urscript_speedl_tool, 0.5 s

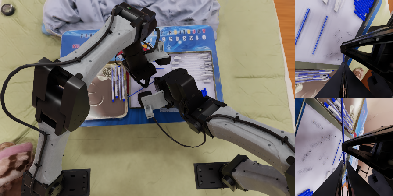R 51 638 258, -42 64 64, -35 -76 54, 9. L 10 636 247, 26 89 -37, 48 -46 -75, 2. Camera 715, 3 95 30, 100 -3 0

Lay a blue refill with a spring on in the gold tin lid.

speedl(in_tool([0.001, -0.019, -0.016, 0.07, 0.00, -0.01]), a=5) # right
rq_move(206) # right
speedl(in_tool([0.000, -0.001, 0.000, 0.00, 0.00, 0.00]), a=5) # left
rq_move(255) # left
